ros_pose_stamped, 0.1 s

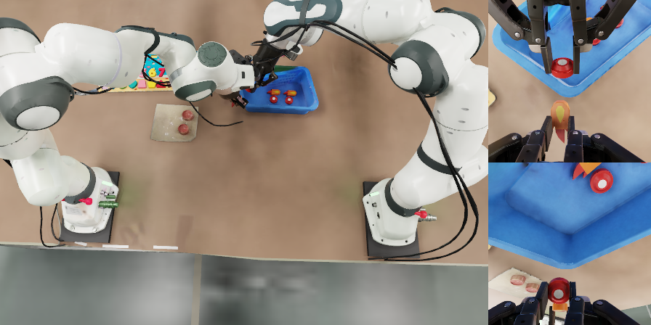R 364 -25 133, -49 42 -76, -65 -76 0, 29. L 306 28 134, 16 -14 -98, -64 -76 0, 21. Camera -255 -27 1190, 30 1 -95, 4 -100 0
right_pose: {position: {x: 0.3640, y: -0.0253, z: 0.1326}, orientation: {x: -0.881, y: 0.325, z: 0.322, w: 0.120}}
right_gripper: {position: 0.0288}
left_pose: {position: {x: 0.3056, y: 0.0276, z: 0.1344}, orientation: {x: 0.934, y: -0.341, z: 0.099, w: 0.037}}
left_gripper: {position: 0.0213}

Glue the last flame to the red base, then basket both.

right_pose: {position: {x: 0.3642, y: -0.0252, z: 0.1324}, orientation: {x: -0.882, y: 0.324, z: 0.322, w: 0.120}}
right_gripper: {position: 0.0005}
left_pose: {position: {x: 0.3113, y: 0.0220, z: 0.1336}, orientation: {x: 0.934, y: -0.342, z: 0.095, w: 0.036}}
left_gripper: {position: 0.0000}
